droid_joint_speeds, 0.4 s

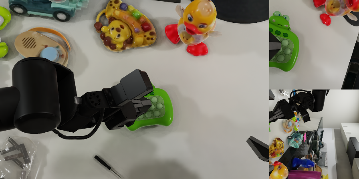R joints 19 -97 27 -116 -68 -43 28, 354 -224 254, 42 90 -9, 90 -43 0, 106. L joints -53 43 -75 -118 70 50 17, 383 -16 71, 33 -56 -76, -87 -50 0, 0. Camera 150 -26 954, 29 4 -96, 13 -99 0

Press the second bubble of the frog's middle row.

[0.00, 0.00, 0.00, 0.00, 0.00, 0.00, 0.00, 0.00, -0.09, -0.06, 0.09, -0.04, 0.21, 0.14, 0.12, 1.00]
